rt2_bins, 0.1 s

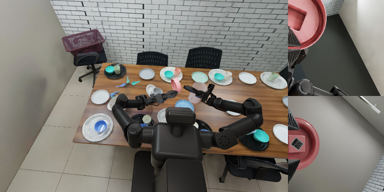R 474 -139 330, 23 91 35, 64 13 -76, 53. L 414 -56 321, 18 -88 43, -88 -34 -34, 4. Camera -294 161 1187, 60 4 -80, 7 -100 0

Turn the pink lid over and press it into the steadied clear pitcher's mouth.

0 128 128 128 128 128 128 127 127 128 128 128 128 128 255
